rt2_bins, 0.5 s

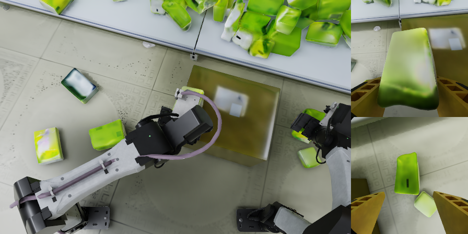R 285 -468 107, 41 -27 -87, -55 -84 0, 94. L 285 -28 231, 60 -19 -78, -32 -95 -1, 67. Camera 64 -10 891, 32 1 -95, 1 -100 0

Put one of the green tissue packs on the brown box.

0 128 128 128 128 128 128 0 132 121 112 128 127 131 183
